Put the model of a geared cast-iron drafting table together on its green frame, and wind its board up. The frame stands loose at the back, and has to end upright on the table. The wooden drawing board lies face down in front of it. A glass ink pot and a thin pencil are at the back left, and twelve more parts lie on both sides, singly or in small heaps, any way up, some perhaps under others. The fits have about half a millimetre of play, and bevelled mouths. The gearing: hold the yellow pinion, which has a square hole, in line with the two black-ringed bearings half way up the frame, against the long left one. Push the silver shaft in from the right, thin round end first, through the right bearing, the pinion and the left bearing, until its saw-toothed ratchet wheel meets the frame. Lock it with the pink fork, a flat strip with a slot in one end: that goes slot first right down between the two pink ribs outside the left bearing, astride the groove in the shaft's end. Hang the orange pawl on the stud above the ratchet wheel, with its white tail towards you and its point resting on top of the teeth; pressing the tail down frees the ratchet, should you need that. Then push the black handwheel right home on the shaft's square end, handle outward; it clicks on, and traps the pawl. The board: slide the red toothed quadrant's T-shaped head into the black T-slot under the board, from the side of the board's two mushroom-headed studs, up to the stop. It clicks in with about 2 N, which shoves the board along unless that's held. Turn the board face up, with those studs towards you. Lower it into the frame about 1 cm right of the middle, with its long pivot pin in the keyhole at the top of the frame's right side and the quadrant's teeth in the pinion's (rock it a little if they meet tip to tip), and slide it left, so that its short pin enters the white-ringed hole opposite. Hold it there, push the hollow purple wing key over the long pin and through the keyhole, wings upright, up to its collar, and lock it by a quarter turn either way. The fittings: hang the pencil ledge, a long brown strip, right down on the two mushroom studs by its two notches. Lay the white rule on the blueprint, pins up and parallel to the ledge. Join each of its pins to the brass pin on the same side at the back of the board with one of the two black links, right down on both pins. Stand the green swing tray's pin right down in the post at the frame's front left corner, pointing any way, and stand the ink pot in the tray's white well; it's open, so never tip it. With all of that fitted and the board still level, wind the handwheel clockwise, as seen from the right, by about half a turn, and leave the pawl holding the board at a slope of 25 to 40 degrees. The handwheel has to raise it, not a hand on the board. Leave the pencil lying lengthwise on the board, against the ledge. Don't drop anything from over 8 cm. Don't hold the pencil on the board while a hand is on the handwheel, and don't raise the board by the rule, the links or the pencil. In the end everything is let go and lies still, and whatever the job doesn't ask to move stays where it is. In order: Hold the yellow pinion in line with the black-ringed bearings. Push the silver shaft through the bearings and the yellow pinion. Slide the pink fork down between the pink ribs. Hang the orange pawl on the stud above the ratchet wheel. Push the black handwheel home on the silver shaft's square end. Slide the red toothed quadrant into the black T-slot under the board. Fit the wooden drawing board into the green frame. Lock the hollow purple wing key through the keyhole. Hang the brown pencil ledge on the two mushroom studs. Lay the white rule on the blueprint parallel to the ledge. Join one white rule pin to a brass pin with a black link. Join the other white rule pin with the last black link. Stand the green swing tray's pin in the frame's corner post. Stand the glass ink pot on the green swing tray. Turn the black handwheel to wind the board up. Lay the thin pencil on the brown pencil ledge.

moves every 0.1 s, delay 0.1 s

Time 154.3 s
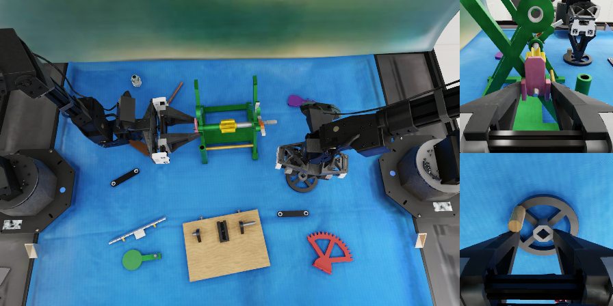C569 R544688310498600501599502486036 L483670334600499508508501400030

R505497498
R503499498
R503504498
R502506498
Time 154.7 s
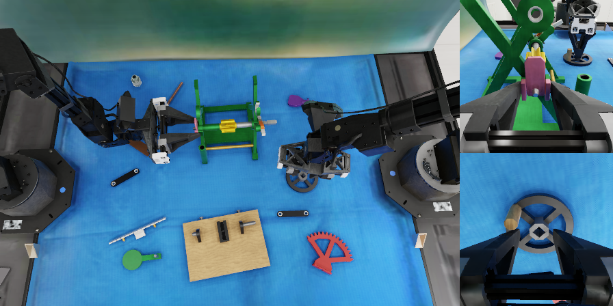C569 R544687310499600501599502486036 L483670334600499508508501400030

R503509498
R504511498
R505509498
R506507498
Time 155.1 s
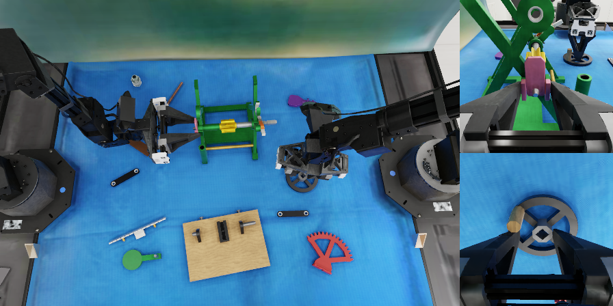C569 R543689310498600501599503486036 L483670334600499508508501400030

R507506498
R506505498
R506505498
R506505498
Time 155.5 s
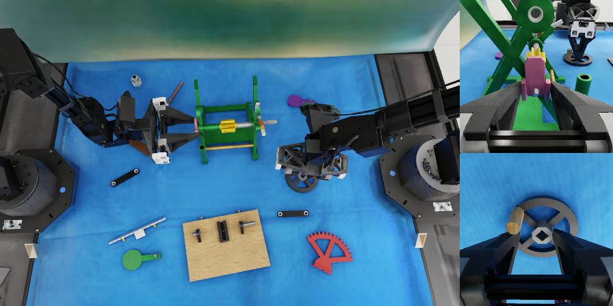C569 R544689310498600501599502486036 L483670334600499508508501400030

R505503498
R503502498
hold
hold
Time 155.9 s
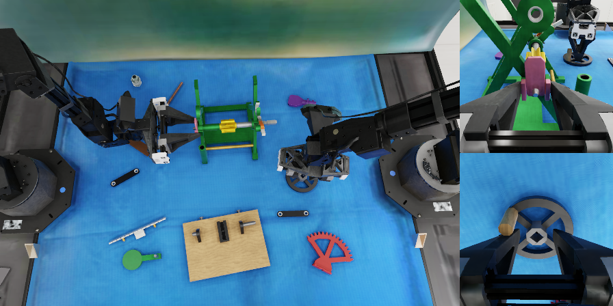C569 R545690309499600501599501486036 L483670334600499508508501400030

hold
hold
R501500500500501500473
R500500500500501500473
R499500500500500500484
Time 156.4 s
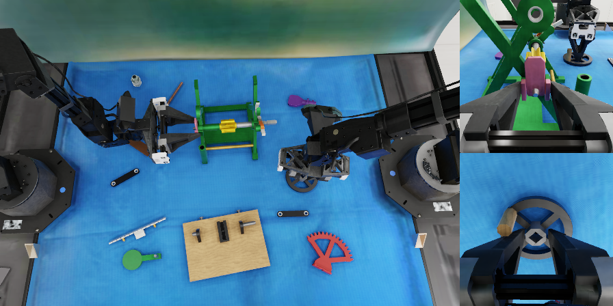C569 R545690309499600501599501486022 L483670334600499508508501400030

R500500500500500500488
R499500500500500500488
R500500500500500500488
R499492500
R499483500
R498473501
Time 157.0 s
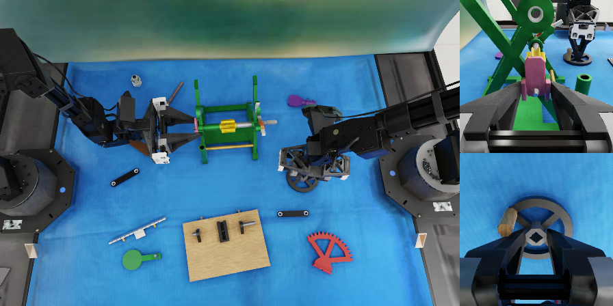C569 R546689309501600501599499486022 L483670334600499508508501400030

R494467501
R494469501
R494473501
R494482501
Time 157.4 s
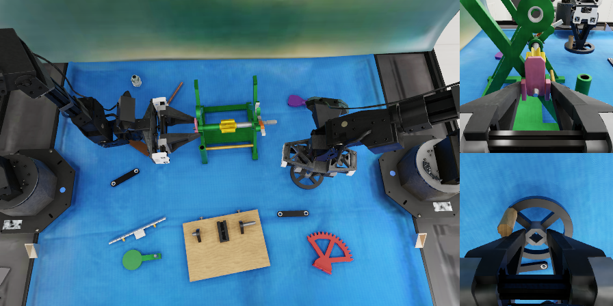C569 R546680309501600501599499486022 L483670334600499508508501400030

R494489501
R495493501
R494494501
R494495501
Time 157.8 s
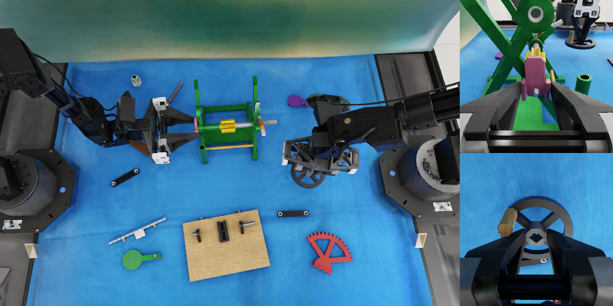C569 R546679309501600501599499486022 L483670334600499508508501400030

R494495501
R496496501
R498497501
R498498501
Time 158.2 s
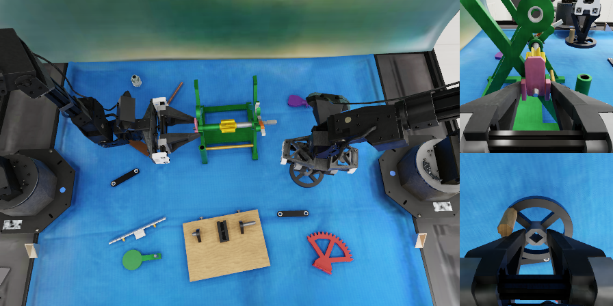C569 R545677309500600501599501486022 L483670334600499508508501400030

hold
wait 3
R504502501499504499490
R507503501497507498490
R511505501494513496490
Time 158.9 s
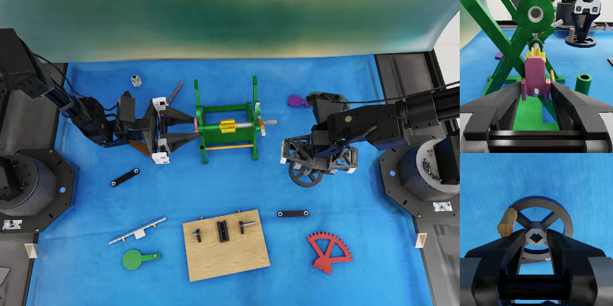C569 R545677310500600500599501483022 L483670334600499508508501400030

R515507500492518494490
R518509499490520492490
R520510497489521491490
R520510496489521491490
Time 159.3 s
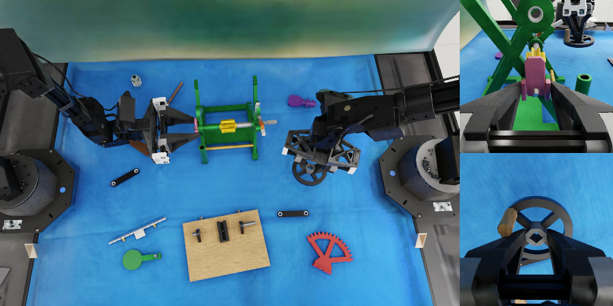C569 R548678310504599490592492462022 L483670334600499508508501400030

R519509495489521491490
R518508494489520491490
R517507493489521491490
R515506492489521491490
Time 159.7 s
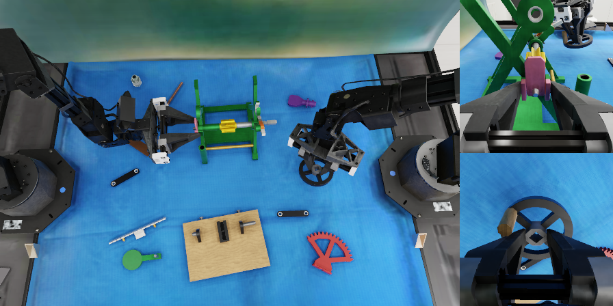C569 R552680310508597477580480443022 L483670334600499508508501400030

R514505492488521491490
R513504492488521491490
R512503492488521492490
R511502491487521492490
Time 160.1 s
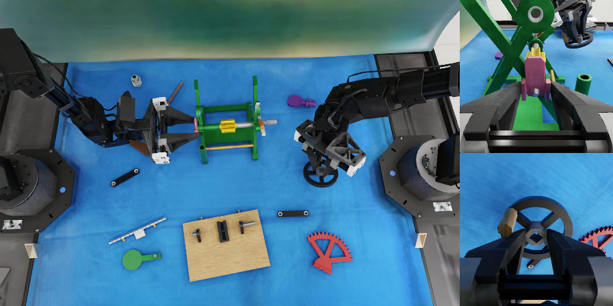C569 R554680309509593463562466429022 L483670334600499508508501400030

R510501491487521492490
R508500491487521492490
R507500491486521492490
R506499491486521492490
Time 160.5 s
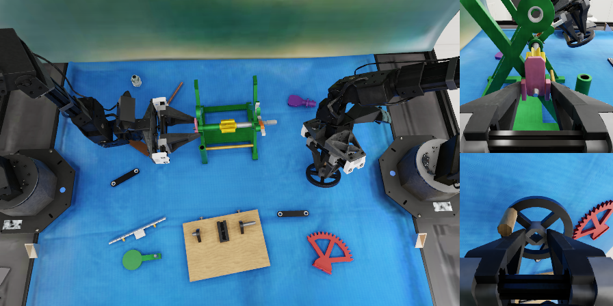C569 R555679308504587450541453422022 L483670334600499508508501400030

R504497492486521492490
R503497492486521492490
R502496493485521493490
R501495494485520493490
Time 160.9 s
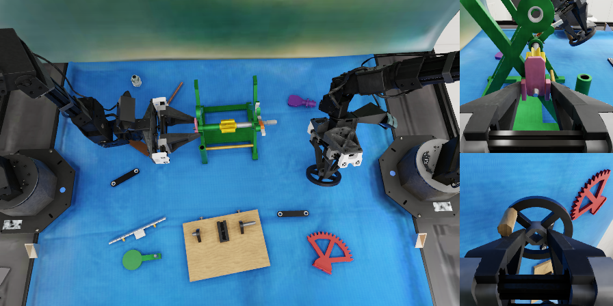C569 R554677308496579438518440422022 L483670334600499508508501400030

R500495495485521493490
R499494495485521494490
R498493496484521494490
R497492498484520495490
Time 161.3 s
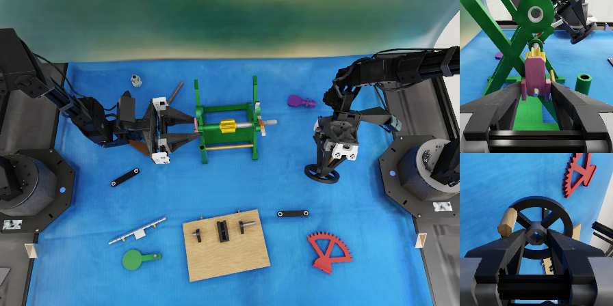C569 R553674308485570430497429430022 L483670334600499508508501400030

R496492499483520495490
R495491500483521495490
R494491501483521495490
R494490503483520496490
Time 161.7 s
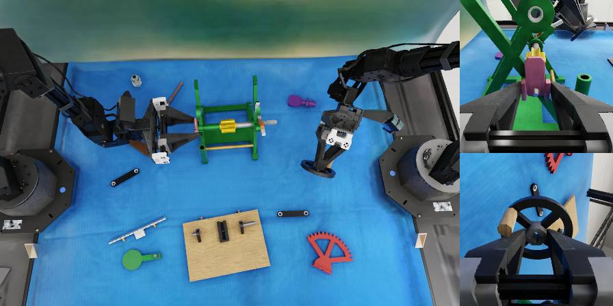C569 R550671310470559425479419445022 L483670334600499508508501400030

R494490505482520496490
R494490507482521497490
R493489508482521497490
R493489510482520498490
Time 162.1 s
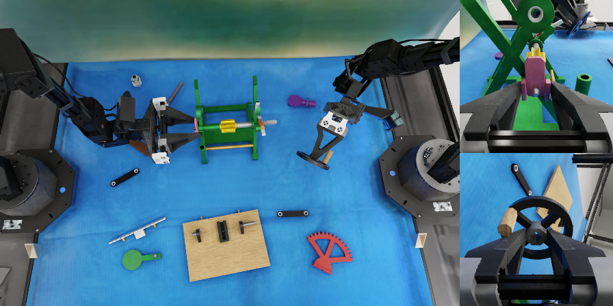C569 R547667314454547425467412465022 L483670334600499508508501400030

R493488512482520499490
R494488514482520499490
R495488516482520500490
R496488517481520500490
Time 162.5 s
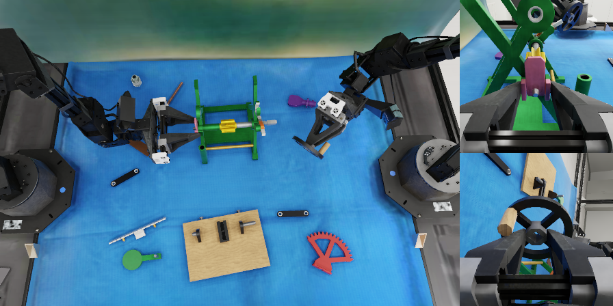C569 R544663321438535430461409488022 L483670334600499508508501400030

R496488519481520501490
R497488521481520502490
R498488523482520502490
R499488524482520503490
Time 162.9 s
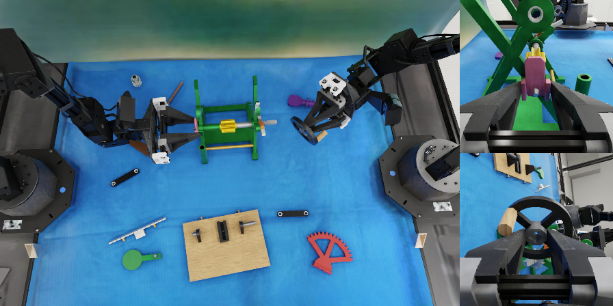C569 R542659329422523441463408513022 L483670334600499508508501400030

R500488524481520503490
R501489525481520504490
R502490525482519505490
R502492525482519506490
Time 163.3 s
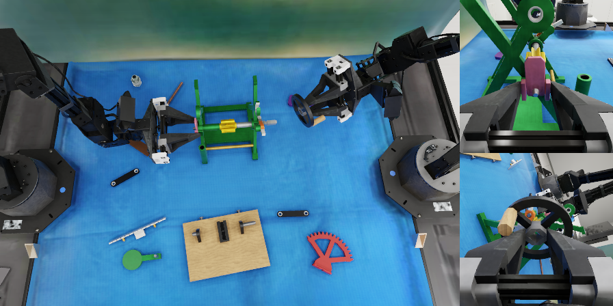C569 R541655339410510457472411536022 L483670334600499508508501400030

R503493526481519507490
R501497524481519508490
R500500522482519508490
R492513509483517506490
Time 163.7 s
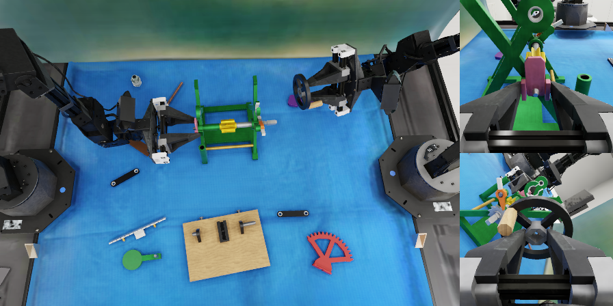C569 R541653349403497477489418556022 L483670334600499508508501400030

R484525497484514504490
R485522490488508502490
R487522482492504499490
R491521481495503497490
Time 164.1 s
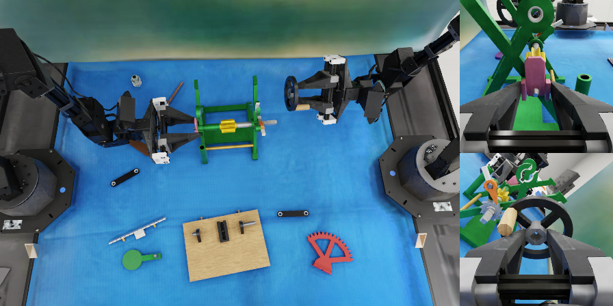C569 R536659348401492489499424565022 L483670334600499508508501400030

R491522478495501497490
R493519479495500497490
R495516482495500497490
R499510487496501498490
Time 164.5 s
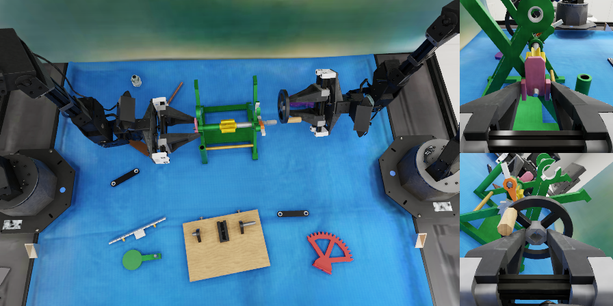C569 R532666343401495490497425566022 L483670334600499508508501400030

R500509488497501498490
R501509489497501498490
R501509488497500498490
R501508487497500498490
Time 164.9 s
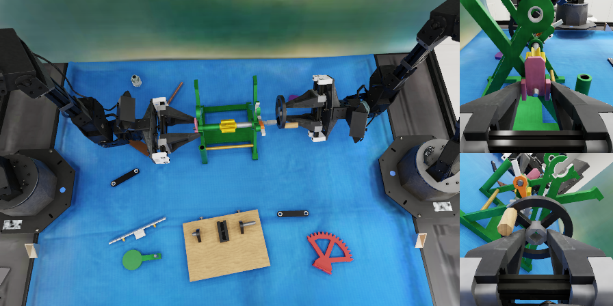C569 R531669341400497491496425566022 L483670334600499508508501400030

R501508487497500498490
R501508487496500498490
R502508489497500498490
R503505490497500498490
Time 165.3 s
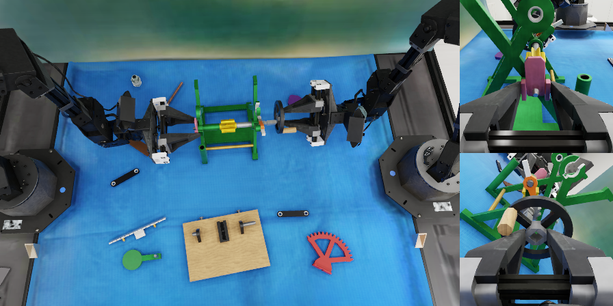C569 R530671339400498491495425566022 L483670334600499508508501400030

R503503492497500499490
R504503492496500499490
R504502493497500499490
R504502493497500499490
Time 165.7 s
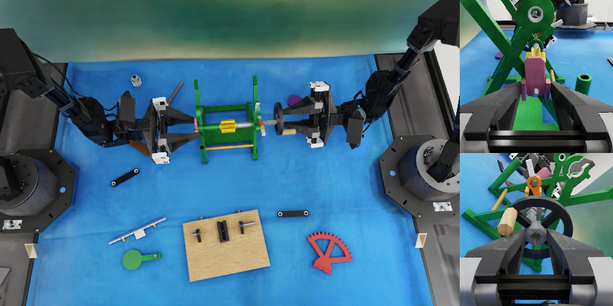C569 R530671339400499491495425566022 L483670334600499508508501400030

R504501493497500499490
R502501495
R501501496
R501500498
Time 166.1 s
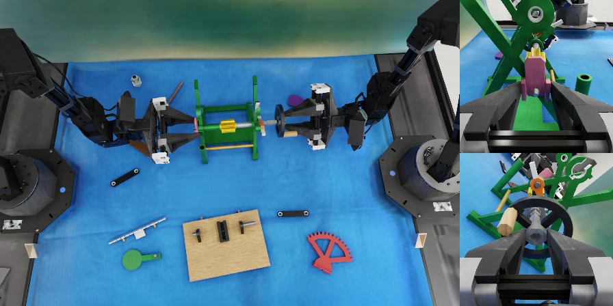C569 R531671338400499491494427568022 L483670334600499508508501400030

hold
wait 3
R499500500
R497499501
R497499500
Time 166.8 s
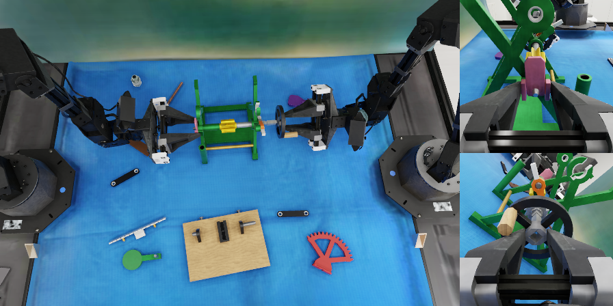C569 R531672337400499491494428569022 L483670334600499508508501400030

R496499500500499500490
R496499501
R496499501
R495498502
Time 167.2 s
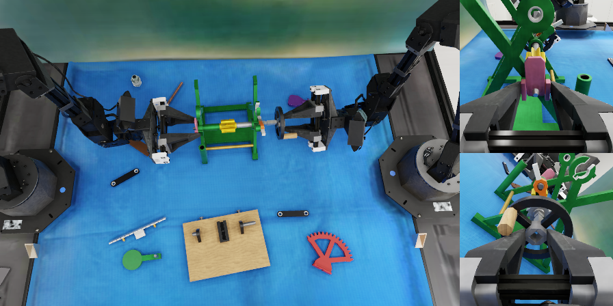C569 R531672336401500490493429570022 L483670334600499508508501400030

R494498503501499501490
R495498503
R496498504
R496498504
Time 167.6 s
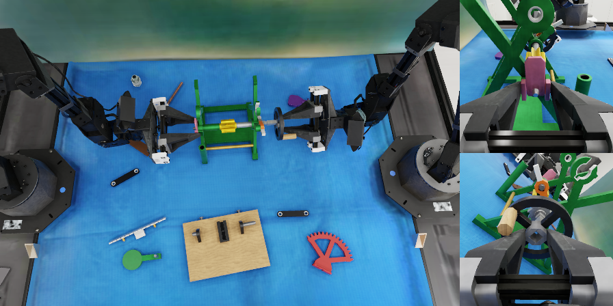C569 R531672336401500490492429570022 L483670334600499508508501400030

R496498504
R496498503
R496498503
R497498503
R496498503
R496498503
R496498503
R497498503
R496498503
R496498503
R500498503
R502498503501501501490
R503498503
R503498504502502501490
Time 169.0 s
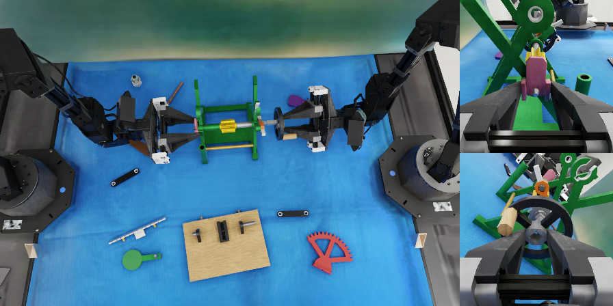C569 R531672336401500489492429570022 L483670334600499508508501400030

R503497505502502502490
R503498503
R502499503
R501500502
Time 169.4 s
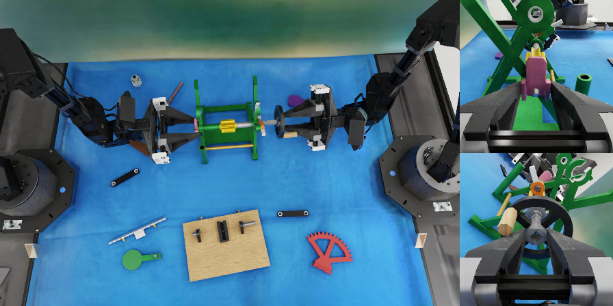C569 R531671337401498490494428569022 L483670334600499508508501400030

R499500502
R499500502
R498500501
R497500500501499500490
R496500500
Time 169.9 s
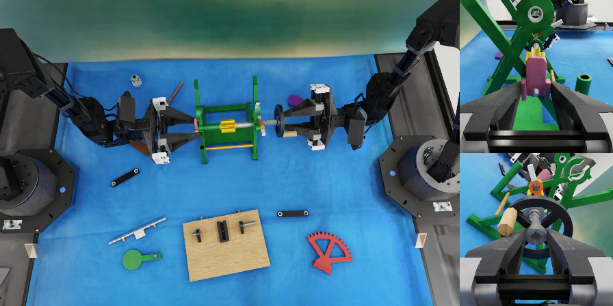C569 R531671338400498491495428569022 L483670334600499508508501400030

R496500500
R495500500
R497499500
R497500501
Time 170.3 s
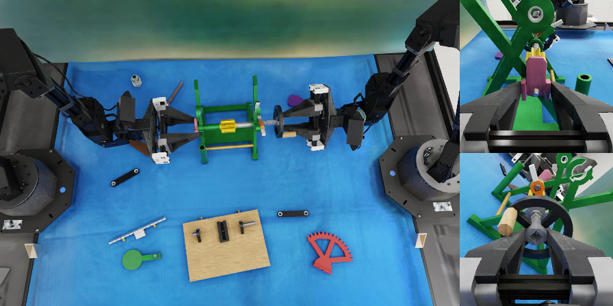C569 R530671337401499490494428569022 L483670334600499508508501400030

R497499501
R497499501
hold
hold
hold
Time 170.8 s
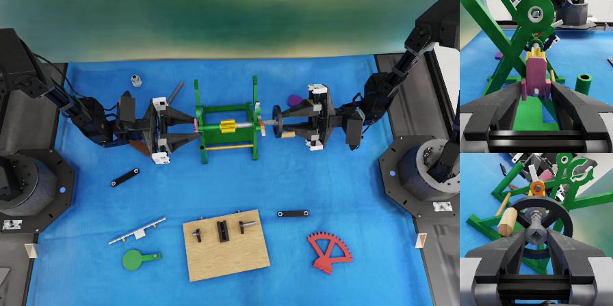C569 R530671337401499490494428569022 L483670334600499508508501400030

hold
R497500500
R494500500500501499490
R491500500500501498490
R491500500
R491499500
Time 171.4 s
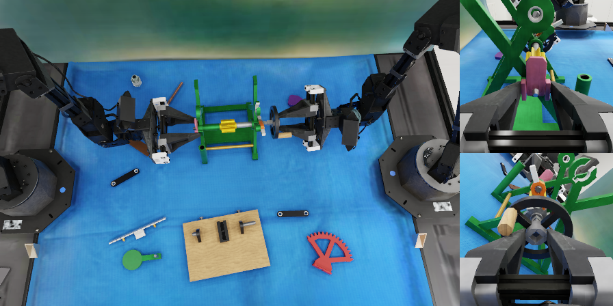C569 R527671337400500490493428569022 L483670334600499508508501400030

R491499499
R490499500
R490499499
R494500500
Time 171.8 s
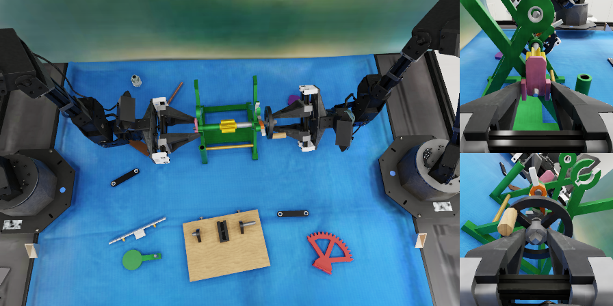C569 R524671337400500491493428569022 L483670334600499508508501400030

R496500499
R497499498
R497499497500499500490
R496499496
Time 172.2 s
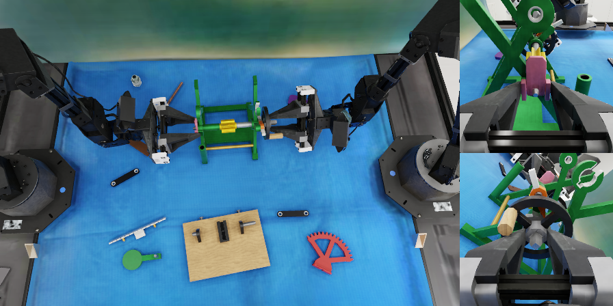C569 R523671336400500491493428569022 L483670334600499508508501400030

R496499495
R496498495501498500490
R496498494
R495498493501497500490
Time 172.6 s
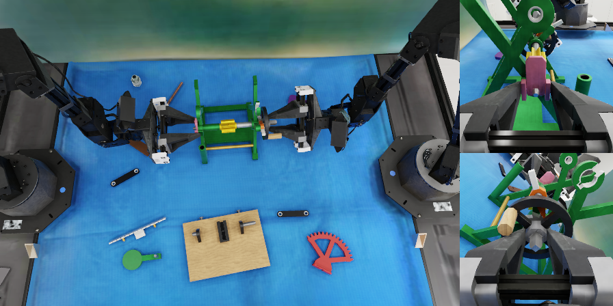C569 R522671336400501491493428569022 L483670334600499508508501400030

R495498493501497500490
R495498493501497500490
R495498493
R495498493501497500490
R495498493501497501490
R495498493
R495498493
R495498493
R495498493501497500490
R495498493
R495498493501497501490
R495498493501497501490
R495498493501497501490
R496498494
R497499495501498500490
R497499497
R498499498501500500490
R499499499
R499500501
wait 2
R500500500500500500519
R499500500500500500519
R500500500500500500514
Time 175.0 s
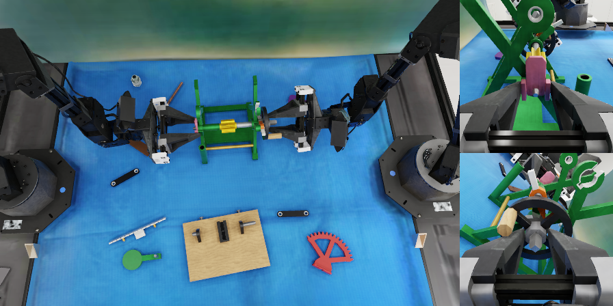C569 R522671336400501491493428569037 L483670334600499508508501400030

hold
hold
hold
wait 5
R511500501 L500500500500500500519
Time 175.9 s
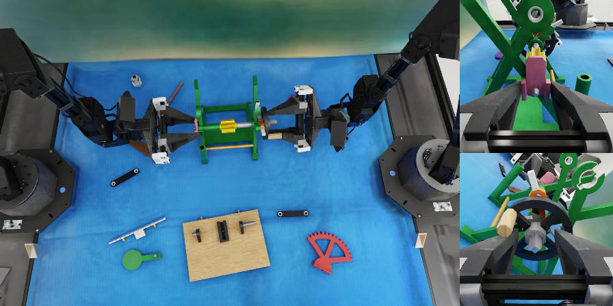C569 R522671336400500490493428569039 L483670334600499508508501400030

R523501500 L500499500500500500519
R530490504503500501496 L491499500500500499512
R532479505504500501500 L483497500
R526476504505500502500 L480499501
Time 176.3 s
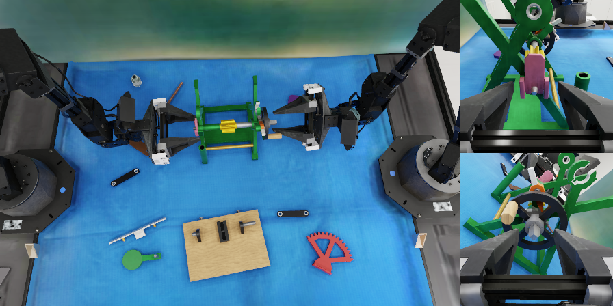C569 R530668338401500490493427568036 L481670333600499507507500400048

R516473492508495501491 L479495491500501503489
R508471481510490500492 L478491478500503506489
R503477482508491499495 L483489479501504505494
R501489479506491498500 L491488472499504506478
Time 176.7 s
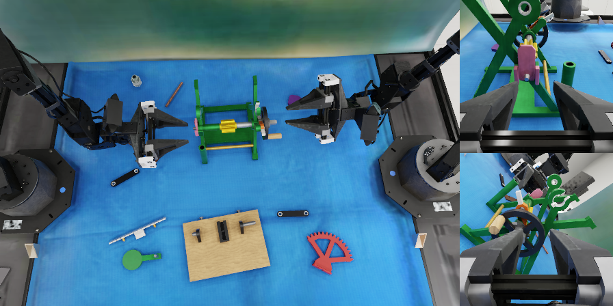C569 R533658334402499482490420559028 L475669328600504505505501400038

R499497475505489497500 L497487465498505508479
R498500469504487496500 L500486457497506510488
R499501479502491497500 L500490472498504507500
R500503476503489497500 L501497473497504508483
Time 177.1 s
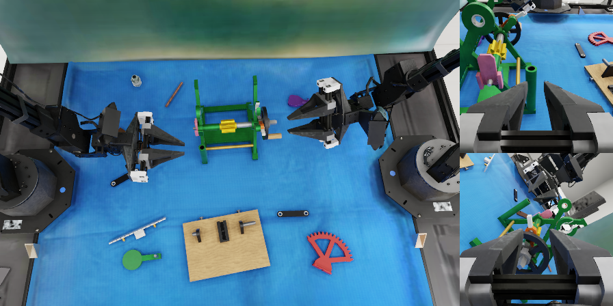C569 R533657326405504469480417552028 L475666315599514498498498400017

R500506470505486496500 L504501470494504512484
R500505472505487497500 L504502468495505511495
R500506469505486497500 L508504468495505512500
R501507467507484496500 L513506469495505514500
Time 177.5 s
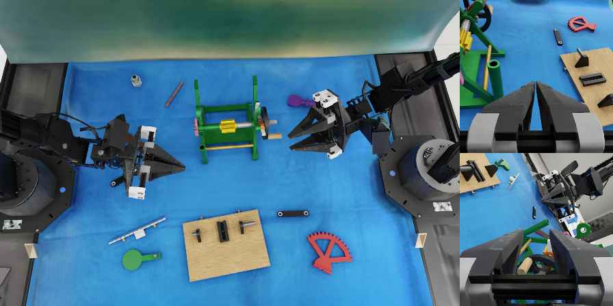C569 R534659316411509455469416544028 L476668305595529492494490401000

R501505475506487497500 L512503477497504510500
R502506474507486498500 L514506475498504512500
R504507472507485497500 L518508474497503515500
R503505478506487498500 L515504478498503511500
